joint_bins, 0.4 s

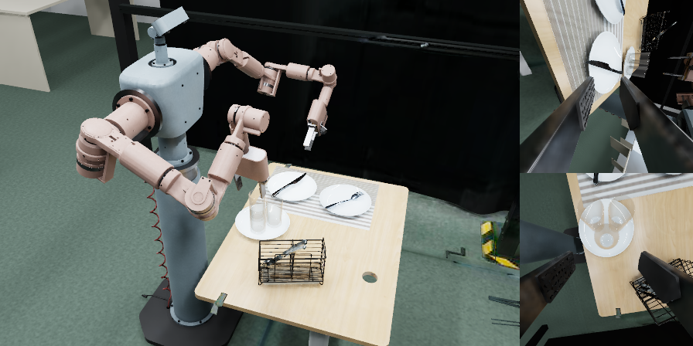R joints -21 82 38 -102 73 112 1, 339 -95 216, 4 25 -97, 99 -16 0, 82. L joints -113 -41 112 -79 -108 88 1, 402 403 118, -6 -83 -55, -5 -55 83, 30. Camera 784 -1241 1123, -28 78 -56, 94 34 0

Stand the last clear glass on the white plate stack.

done
